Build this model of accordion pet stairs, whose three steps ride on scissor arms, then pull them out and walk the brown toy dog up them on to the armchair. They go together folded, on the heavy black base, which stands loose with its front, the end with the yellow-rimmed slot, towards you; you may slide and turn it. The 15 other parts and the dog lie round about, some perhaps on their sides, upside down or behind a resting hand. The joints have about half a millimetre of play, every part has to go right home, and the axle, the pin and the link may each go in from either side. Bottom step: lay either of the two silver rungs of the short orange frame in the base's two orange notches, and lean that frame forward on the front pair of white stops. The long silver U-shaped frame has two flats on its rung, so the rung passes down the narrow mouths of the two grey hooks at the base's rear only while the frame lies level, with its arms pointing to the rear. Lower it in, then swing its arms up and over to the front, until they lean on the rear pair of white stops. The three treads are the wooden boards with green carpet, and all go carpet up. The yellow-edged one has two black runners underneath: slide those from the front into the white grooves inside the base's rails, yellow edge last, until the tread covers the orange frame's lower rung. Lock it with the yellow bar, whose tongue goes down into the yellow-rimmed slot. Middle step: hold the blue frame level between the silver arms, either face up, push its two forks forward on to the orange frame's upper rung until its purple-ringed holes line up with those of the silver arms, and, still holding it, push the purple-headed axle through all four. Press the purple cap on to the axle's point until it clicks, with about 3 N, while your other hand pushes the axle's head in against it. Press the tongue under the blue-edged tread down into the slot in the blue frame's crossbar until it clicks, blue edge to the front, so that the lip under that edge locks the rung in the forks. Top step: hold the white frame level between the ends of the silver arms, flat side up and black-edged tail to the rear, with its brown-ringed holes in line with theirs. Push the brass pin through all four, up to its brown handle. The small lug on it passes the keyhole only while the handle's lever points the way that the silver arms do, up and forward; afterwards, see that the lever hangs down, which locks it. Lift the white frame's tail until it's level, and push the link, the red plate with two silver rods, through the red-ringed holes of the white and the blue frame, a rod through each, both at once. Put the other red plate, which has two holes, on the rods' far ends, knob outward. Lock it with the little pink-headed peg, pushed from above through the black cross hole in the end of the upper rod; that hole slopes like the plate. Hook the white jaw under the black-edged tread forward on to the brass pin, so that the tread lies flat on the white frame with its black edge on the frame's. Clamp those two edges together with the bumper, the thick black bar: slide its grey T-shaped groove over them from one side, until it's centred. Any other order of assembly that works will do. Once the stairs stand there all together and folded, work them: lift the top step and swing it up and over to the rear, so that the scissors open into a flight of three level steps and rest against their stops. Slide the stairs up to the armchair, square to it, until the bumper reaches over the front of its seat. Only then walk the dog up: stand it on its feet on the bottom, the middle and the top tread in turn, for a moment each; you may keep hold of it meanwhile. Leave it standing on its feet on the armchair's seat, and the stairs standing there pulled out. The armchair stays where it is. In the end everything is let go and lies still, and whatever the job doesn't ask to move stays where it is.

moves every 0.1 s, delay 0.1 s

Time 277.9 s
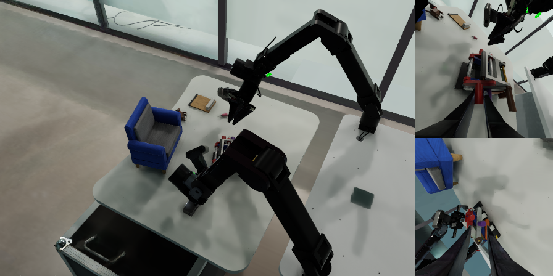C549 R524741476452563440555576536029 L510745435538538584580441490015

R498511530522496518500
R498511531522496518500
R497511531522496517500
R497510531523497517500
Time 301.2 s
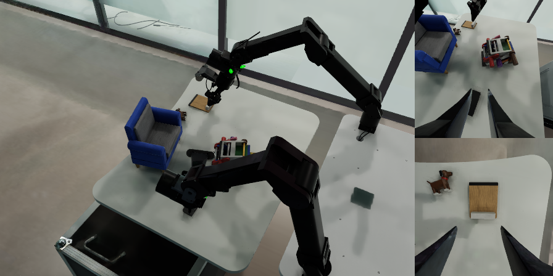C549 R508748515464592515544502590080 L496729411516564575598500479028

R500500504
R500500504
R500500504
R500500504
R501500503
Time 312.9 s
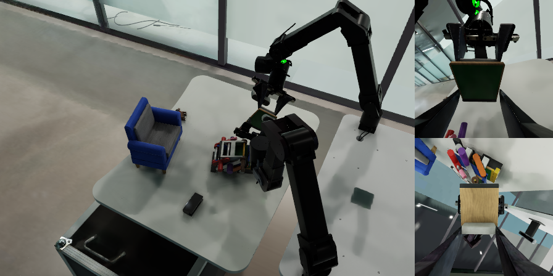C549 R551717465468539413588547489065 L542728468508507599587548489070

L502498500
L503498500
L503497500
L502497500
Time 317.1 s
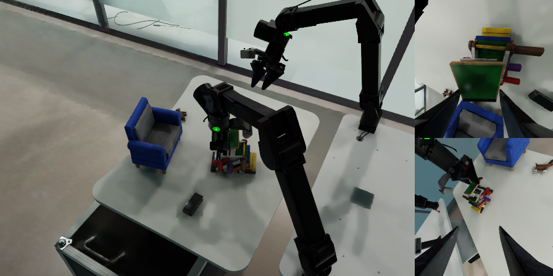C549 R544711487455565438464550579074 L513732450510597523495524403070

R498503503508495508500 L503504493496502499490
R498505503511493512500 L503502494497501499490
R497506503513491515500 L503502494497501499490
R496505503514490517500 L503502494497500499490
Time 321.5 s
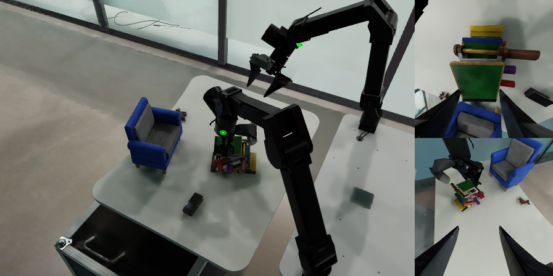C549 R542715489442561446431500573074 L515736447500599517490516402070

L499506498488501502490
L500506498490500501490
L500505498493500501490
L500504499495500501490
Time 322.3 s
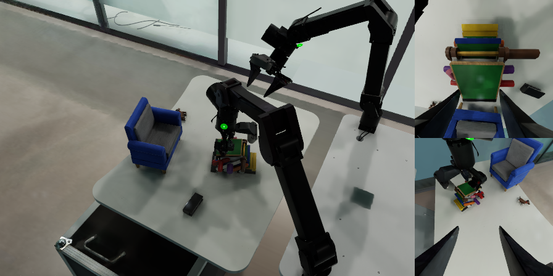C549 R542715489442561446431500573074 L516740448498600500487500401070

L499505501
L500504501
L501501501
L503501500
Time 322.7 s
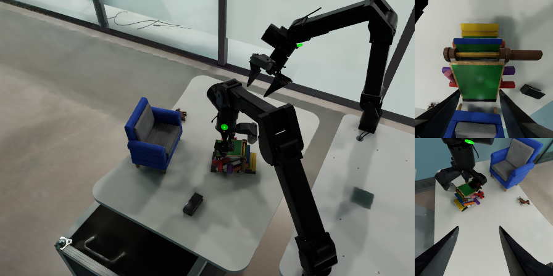C549 R542715489442561446431500573074 L516741448498600499488499401070

L504500500
L505500500
L507500500
L509500500
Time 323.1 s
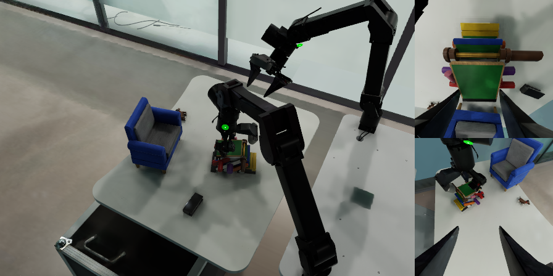C549 R542715489442561446431500573074 L516741448496600500488499401070

L510500499
L511500499
L511500499
L508500500
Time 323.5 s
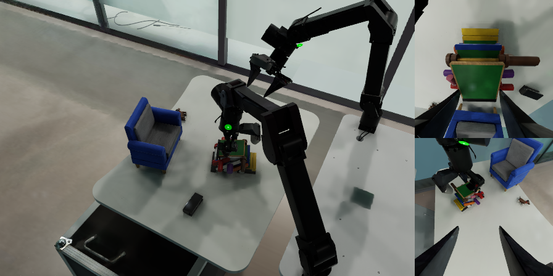C549 R542715489442561446431500573074 L518740448496600500488499401070

L506501500
L505501500
L505501500
L505501500
L505501500
L505501500
L504501500
L503501500
L503501500
L503500500
L503500500
L503501501
L503501501
L502500501
L502500501
L502500501
L502500501
hold
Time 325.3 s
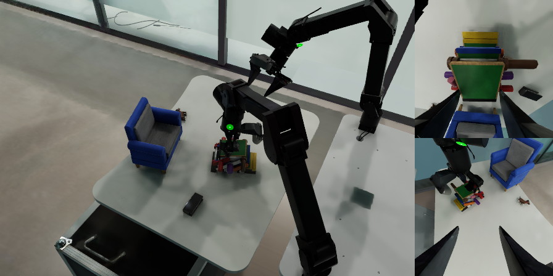C549 R542715489442561446431500573074 L519740448496600500488499401070

hold
hold
hold
hold
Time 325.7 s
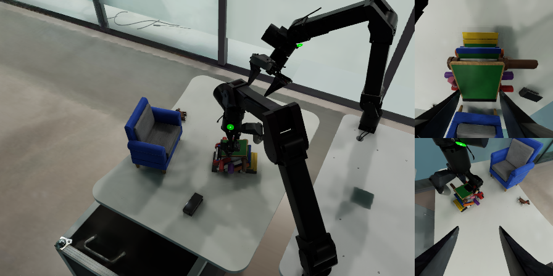C549 R542715489442561446431500573074 L520740448497600500488499401070

L499500500500500500515
L499500500501500500515
L499500500500500501512
L493499501501500503500
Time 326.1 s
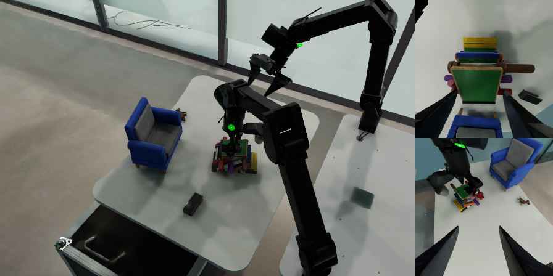C549 R542715489442561446431500573074 L522741447500600499488499401083

L492498501501500504500
L493498501501500503500
L493499501501500503500
L494499501
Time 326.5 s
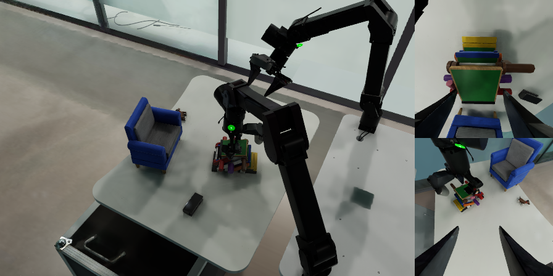C549 R542715489442561446431500573074 L521741447499600499488499401083

L495499501
L497499500
L500499498
L501499496
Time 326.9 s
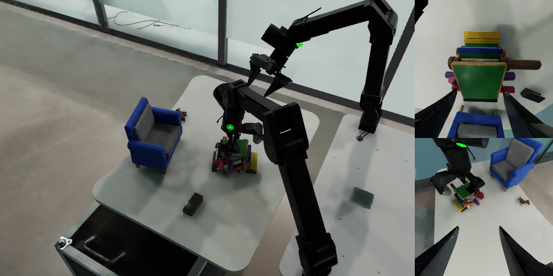C549 R542715489442561446431500573074 L520741449497600501488501401084

L501499496
L500499497
L500500498
hold
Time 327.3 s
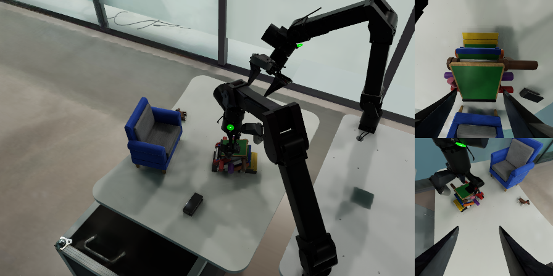C549 R542715489442561446431500573074 L520741448498600500488500401084

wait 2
L492491489500503501500
L485483478501505502500
L479487472502507502500
L476497467501508503500
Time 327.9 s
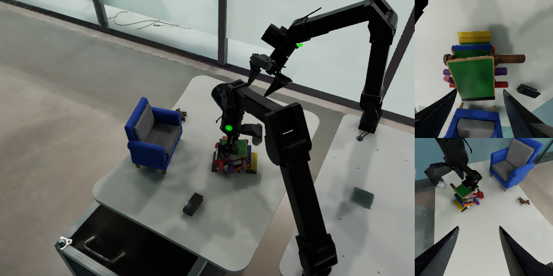C549 R542715489442561446431500573074 L518737443497600502483501401084

L477503472501509503500
L478502476502510503505
L479501476503510503505
L479501476503510503500
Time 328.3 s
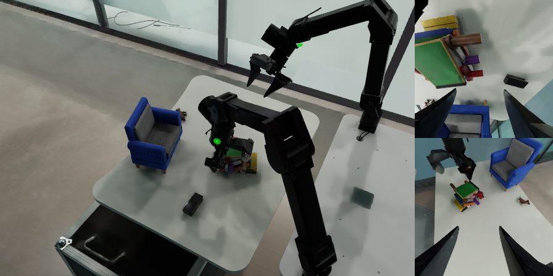C549 R542715489442561446431500573074 L510737430494600502474501404087

L478501476502510503500
L478502475502510504500
L480503476502509503500
L479506477502510504500
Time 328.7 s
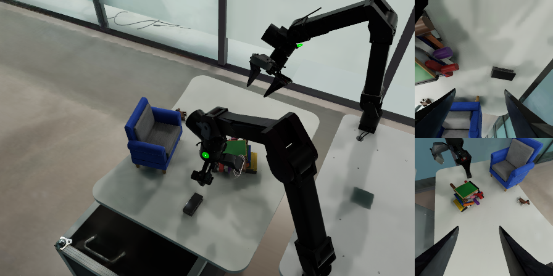C549 R542715489442561446431500573074 L501737418491599504464501407089

L480509477502510504500
L482509479501509503500
L488506489501506502500
L492510496502505502500
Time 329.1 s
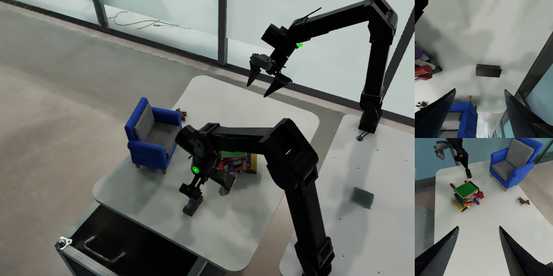C549 R542715489442561446431500573074 L494740408488599506455500411089

L495514500501504501500
L495515500501503501500
L495514500
L496513499501502500500
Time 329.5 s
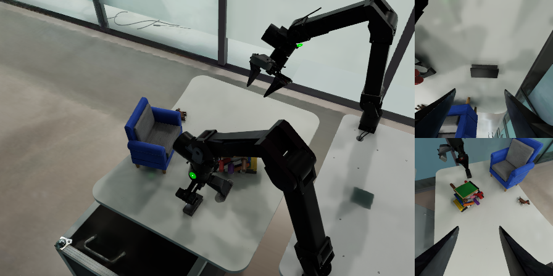C549 R542715489442561446431500573074 L493744407486599507451499413089

L497511500
L498511500501502500500
L498511500
L497511500500502500500
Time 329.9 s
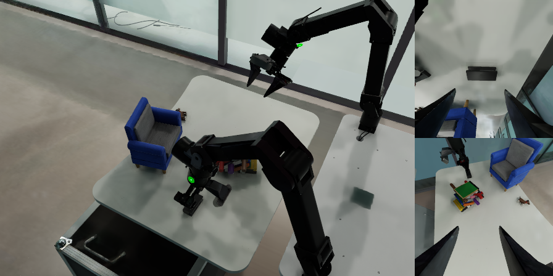C549 R542715489442561446431500573074 L492747406485599508449499414089

L498509501
L499507501
L500505501
L500504501
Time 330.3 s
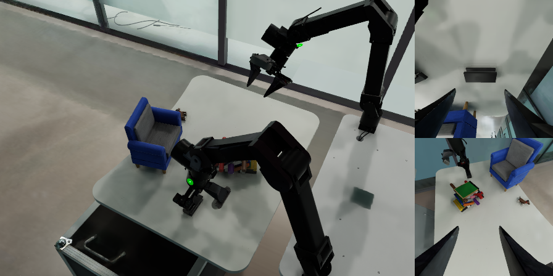C549 R542715489442561446431500573074 L491749405485599508448499415089

L500504501
L500504501
L500503501
hold
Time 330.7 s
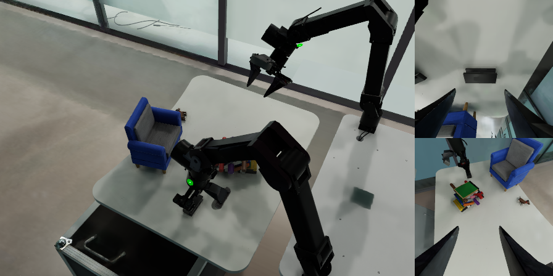C549 R542715489442561446431500573074 L491749405485599508448499415089

hold
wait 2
L499508501
L498514502
L498516501501500501500
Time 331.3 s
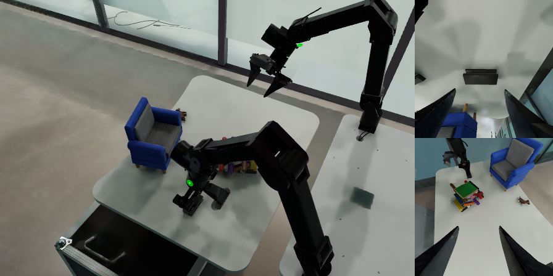C549 R542715489442561446431500573074 L491751406486599508448499415089

L497512501
L497506502
L497505502
L498506501
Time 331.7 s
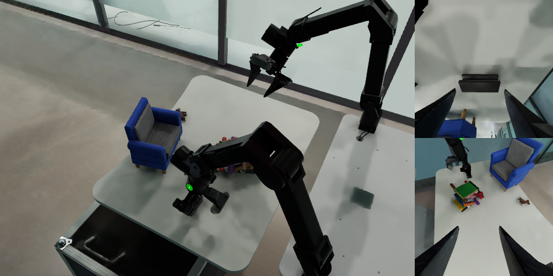C549 R542715489442561446431500573074 L490756406485598509448499415089

L499506501
L499506501
L498507501
L499507501
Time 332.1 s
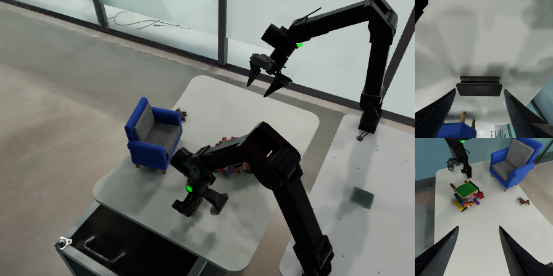C549 R542715489442561446431500573074 L490758406485598509448499415089

L499503501
hold
hold
hold
L499500501500500500460
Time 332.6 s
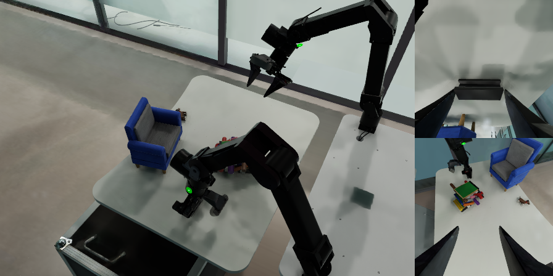C549 R542715489442561446431500573074 L490760406485598509448499415089

L499500501500500500460
L500500500500500500460
L500500499500500500460
L500500500500500500460
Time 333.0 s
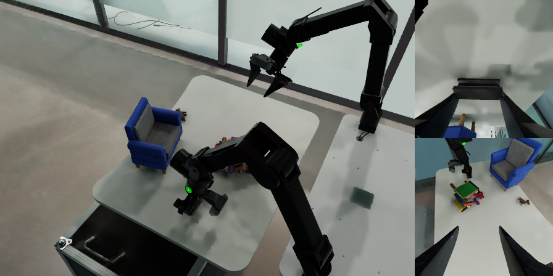C549 R542715489442561446431500573074 L489760407485598509448499415071

L500500500500500500460
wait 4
L503479502497498499490
L505458505494496499490
L513453516490492499490
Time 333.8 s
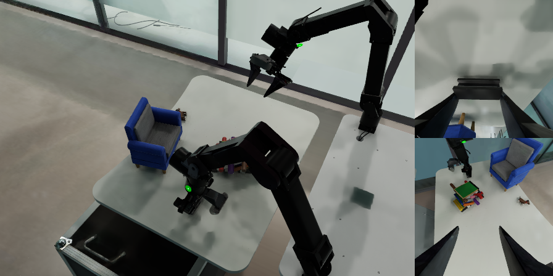C549 R542715489442561446431500573074 L489756407486599506449498414071

L524462526486489498490
L530477526485489496490
L527487518486489496490
L520490512488491498490
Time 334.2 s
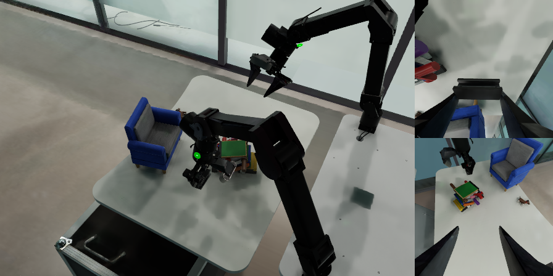C549 R542715489442561446431500573074 L497742420488599492457488411071

L513492507490493499490
L509496507493494500490
L508499508494496500490
L507500508495497500490
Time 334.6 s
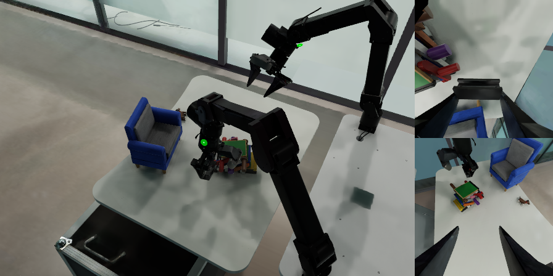C549 R542715489442561446431500573074 L501740425491598482463480409071

L505500506496497500490
L504499504496498500490
L503499503496498500490
L504499503496499501490
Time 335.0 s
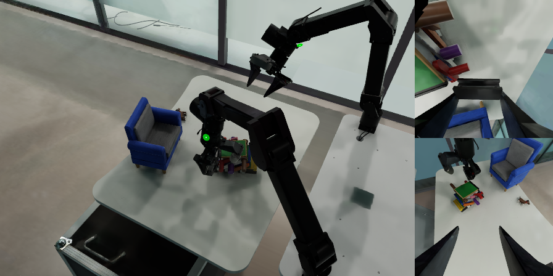C549 R542715489442561446431500573074 L503741429492597479466477409071

L504499503497499501490
L504499503497499500490
L502499501
L501499498
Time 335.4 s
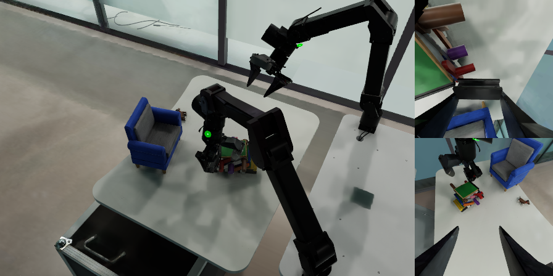C549 R542715489442561446431500573074 L504741431493597477466476409071

L501498498
L501498498
L501499498
L501499498
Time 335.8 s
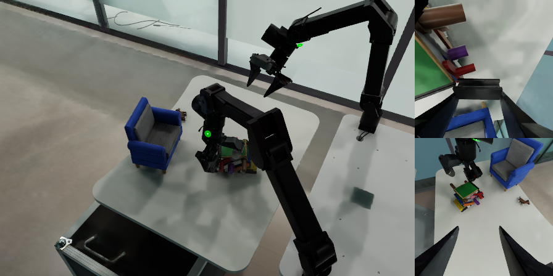C549 R542715489442561446431500573074 L504741431493597476467475409071

L500499498
hold
hold
hold
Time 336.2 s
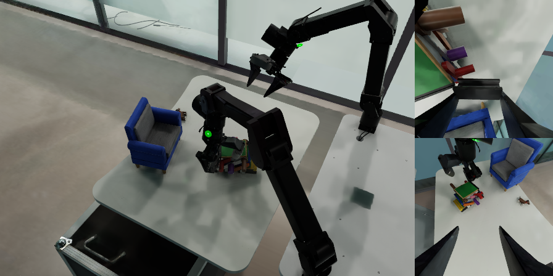C549 R542715489442561446431500573074 L504741430493597475467474409071

hold
L501499501500497501490
L502499501499495501490
L503500501499494502490
L503500501499493501490
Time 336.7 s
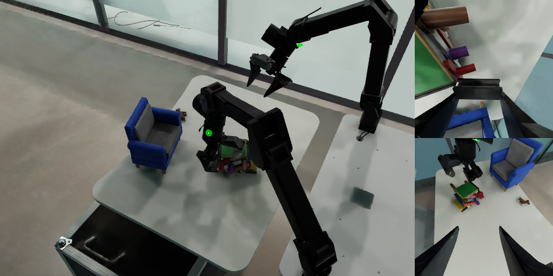C549 R542715489442561446431500573074 L504741431492596474471473408071

L503500500499495501490
L503500499499496501490
L504500499
L504500499
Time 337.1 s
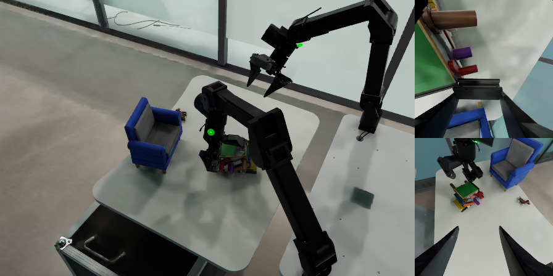C549 R542715489442561446431500573074 L505741431492596473477472407071

L502501500
L501501501502500500490
L501502501
L501502502503500499490
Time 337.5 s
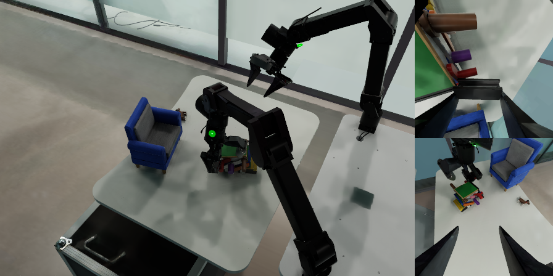C549 R542715489442561446431500573074 L506742430492596472478471407071

L501501502
L501500502
L501500502
L501500502
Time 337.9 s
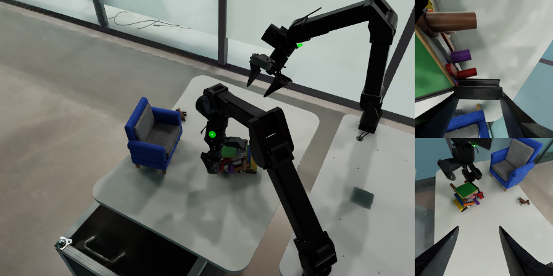C549 R542715489442561446431500573074 L506742430492596473478471407071

L501500502
L501500502
L501500502
L501500502
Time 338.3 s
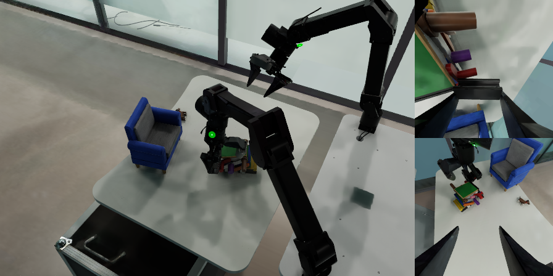C549 R542715489442561446431500573074 L506742430493596473477472407071

L501499501
L502499501
L501500501
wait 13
L501499501
L500498501500500499490
L501498502
L501499501
L501503499499500499490
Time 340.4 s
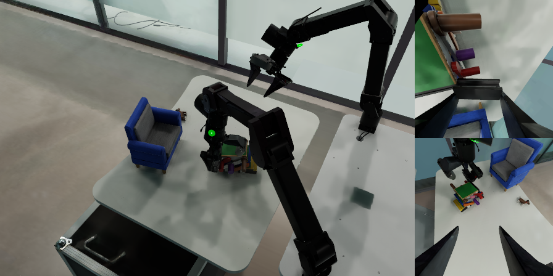C549 R542715489442561446431500573074 L506741432493597476478475406071

L501504499
L502504499
L501503498
L501502499
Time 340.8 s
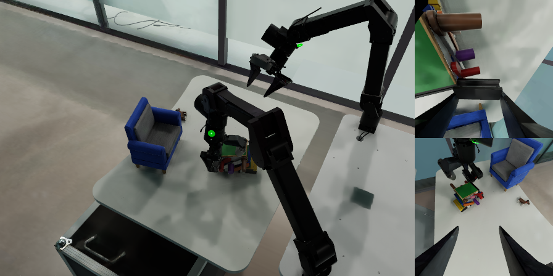C549 R542715489442561446431500573074 L506742432494597476478475406071

L501501499
L501501499
L501501499
L501501499
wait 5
L501502499501499500490
L501504499502498500490
L501502499
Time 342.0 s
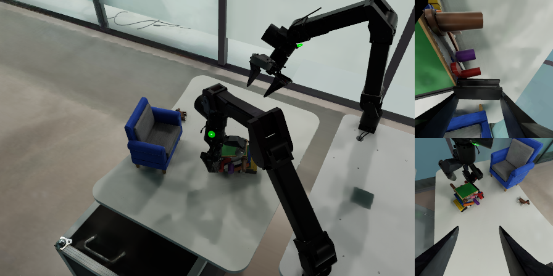C549 R542715489442561446431500573074 L506742432494597477478476406071

L500501498
L500500497
L500500497
L500500497
L500500497
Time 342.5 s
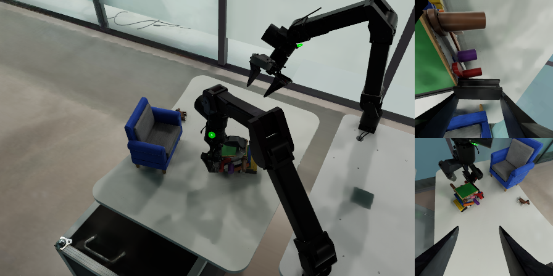C549 R542715489442561446431500573074 L506743432494597478479477405071

L500500497
L500500497
L500500498
L500500498
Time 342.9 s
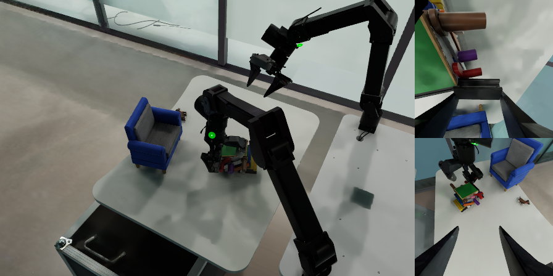C549 R542715489442561446431500573074 L506743432494597478479477405071

L500500497
L500500498
L500500498
L500500498
L500500498
L500500498
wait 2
L500501500504499499490
L501503501508497499490
L501503504510496499490
L500503506511496500490
L500503509512496500490
